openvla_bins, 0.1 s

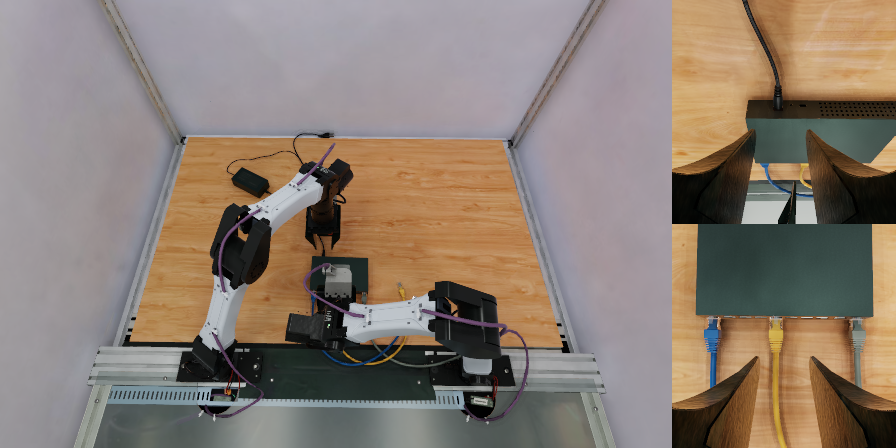R 4 199 936, 4 -38 93, 100 1 -4, 39. L -34 53 1013, 2 51 86, 100 1 -2, 40. Camera 963, 0 -51 -86

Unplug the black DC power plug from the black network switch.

127 128 128 128 127 128 114 128 127 128 128 128 128 113
